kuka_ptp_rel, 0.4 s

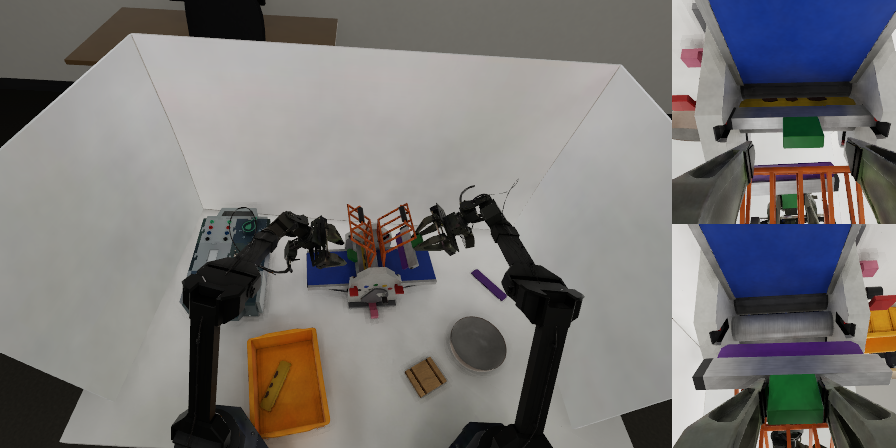R joints -2 40 -23 47 87 73, 502 -158 199, -12 74 -67, -99 -12 4, 32. L joints -11 31 -2 -54 58 -79, 478 48 161, 8 -71 -70, 99 12 -1, 61. Camera -73 63 980, 62 1 -78, 5 -100 3

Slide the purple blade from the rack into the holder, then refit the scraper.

R: PTP_REL {A1 1.55, A2 0.85, A3 1.51, A4 0.36, A5 -2.69, A6 -0.79}
R: GRIP(0.0)
L: PTP_REL {A1 -2.28, A2 4.22, A3 -2.11, A4 -1.55, A5 -2.72, A6 0.76}
L: GRIP(61.9)
